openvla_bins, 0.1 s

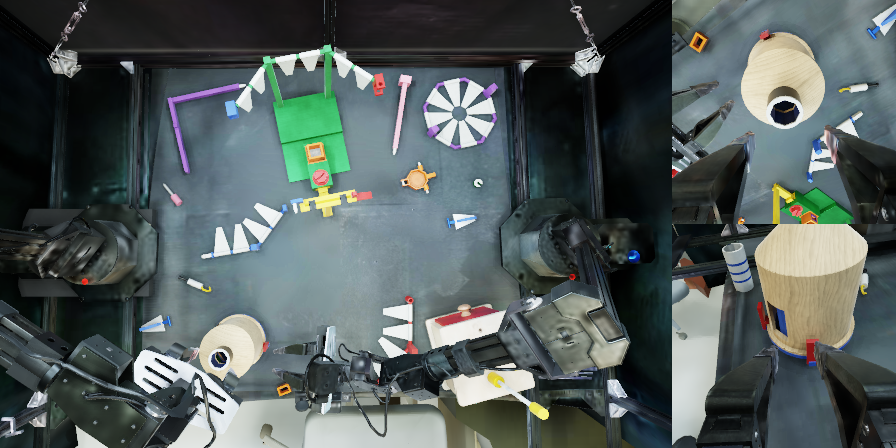R -111 266 750, -96 -2 26, 7 -98 18, 28. L -200 224 619, -3 9 100, -87 -49 2, 55. Camera 857, 2 -9 -100

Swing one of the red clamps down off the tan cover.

129 127 130 129 128 129 112 128 128 128 128 128 128 225
